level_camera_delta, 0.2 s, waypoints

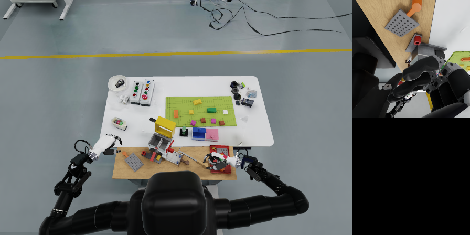R 164 1018 217, -91 -17 -38, -41 21 89, 24, tips -71 111 181, -80 165 200, -69 120 145, -87 120 134, -108 124 126. L -314 1005 314, 73 68 -7, 8 1 100, 33, tips -1 139 171, 4 196 183, 17 143 132, 32 153 122, 53 161 116. Camera 1193, 0 89 45, 100 0 0

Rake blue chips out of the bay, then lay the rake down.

R500550510523497480481t500500500i500500500 L470525490511493519505t500501500i500500500r500500500
